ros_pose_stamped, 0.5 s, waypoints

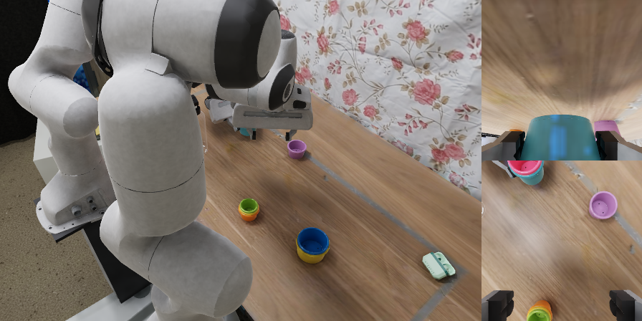R 416 -22 182, 0 0 -100, 74 -67 0, 78. L 500 179 49, -17 -81 -56, 98 -20 -1, 57. Camera -117 -556 837, 45 55 -70, 78 -63 0
right_pose: {position: {x: 0.4155, y: -0.0219, z: 0.1825}, orientation: {x: -0.914, y: -0.406, z: 0.002, w: 0.002}}
right_gripper: {position: 0.0780}
left_pose: {position: {x: 0.4999, y: 0.1789, z: 0.0488}, orientation: {x: 0.682, y: 0.562, z: -0.365, w: 0.294}}
left_gripper: {position: 0.0568}

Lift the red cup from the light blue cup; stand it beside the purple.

right_pose: {position: {x: 0.4507, y: 0.0434, z: 0.1392}, orientation: {x: -0.851, y: -0.524, z: 0.003, w: 0.002}}
left_pose: {position: {x: 0.4961, y: 0.1669, z: 0.0225}, orientation: {x: 0.678, y: 0.571, z: -0.355, w: 0.297}}
left_gripper: {position: 0.0519}
